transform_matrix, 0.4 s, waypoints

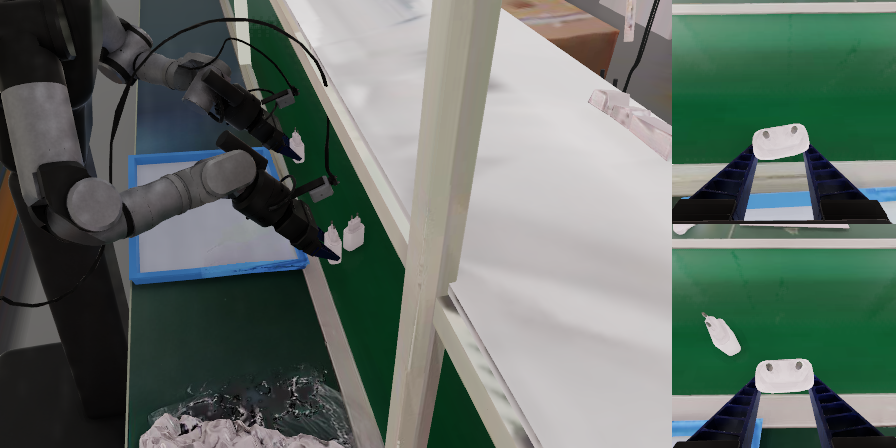R 468 -249 68, 75 1 -67, 2 -100 1, 49. L 469 154 72, 74 -1 -67, -1 -100 0, 49. Camera 234 -1228 843, 19 79 -58, 97 -23 1
right matrix: 0.666 0.021 0.745 0.468 0.018 -1.000 0.012 -0.249 0.746 0.006 -0.666 0.068; gripper: 0.049
left matrix: 0.669 -0.014 0.743 0.469 -0.009 -1.000 -0.011 0.154 0.743 0.001 -0.669 0.072; gripper: 0.049

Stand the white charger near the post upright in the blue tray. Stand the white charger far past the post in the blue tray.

right matrix: 0.672 0.048 0.739 0.449 0.032 -0.999 0.035 -0.230 0.740 0.000 -0.672 0.067; gripper: 0.038
left matrix: 0.669 -0.037 0.743 0.449 -0.025 -0.999 -0.027 0.158 0.743 0.000 -0.669 0.069; gripper: 0.039
